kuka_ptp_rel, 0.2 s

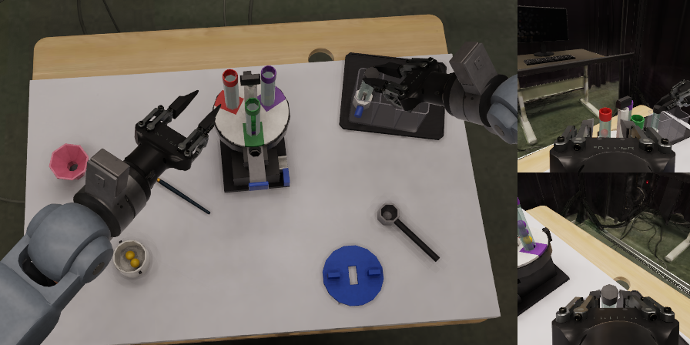R joints 28 46 -94 70 87 -2 -19, 678 -182 122, 53 55 -65, 72 -70 0, 26. L joints 27 -34 20 -108 -60 17 -5, 592 94 242, 75 -56 -34, -60 -80 -1, 39. Camera 175 44 1147, 32 -2 -95, -7 -100 0

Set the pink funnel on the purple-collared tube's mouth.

R: PTP_REL {A1 0.37, A2 -0.44, A3 -0.08, A4 0.64, A5 -0.09, A6 -0.18, A7 0.09}
R: GRIP(36.6)
L: PTP_REL {A1 0.02, A2 2.38, A3 -0.03, A4 1.23, A5 -0.16, A6 -0.05, A7 3.73}
L: GRIP(80.3)
